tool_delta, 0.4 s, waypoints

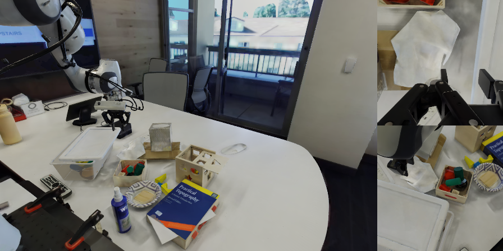R -361 463 932, -2 100 3, -100 -2 -3, 46. Camera 658, 0 43 90, 100 0 0

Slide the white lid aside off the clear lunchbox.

R524552526502503501501
